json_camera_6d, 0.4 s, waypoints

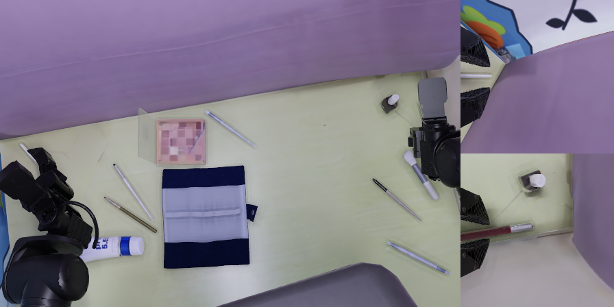R 441 -50 1096, 32 -19 93, 94 -6 -34, 21. L -426 12 1031, -57 -48 67, 72 -68 13, 29. Camera 1127, 0 -19 -98
{"right": {"position": [0.441, -0.050, 1.096], "rotation": [-0.118, -0.980, -0.159, 0.940, -0.059, -0.335], "gripper": 0.021}, "left": {"position": [-0.426, 0.012, 1.031], "rotation": [-0.388, -0.560, -0.732, 0.723, -0.677, 0.135], "gripper": 0.029}}

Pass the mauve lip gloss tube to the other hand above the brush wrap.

{"right": {"position": [0.455, -0.058, 1.140], "rotation": [-0.113, -0.981, -0.161, 0.959, -0.065, -0.274], "gripper": 0.022}, "left": {"position": [-0.426, 0.012, 1.031], "rotation": [-0.389, -0.560, -0.732, 0.723, -0.678, 0.134], "gripper": 0.030}}
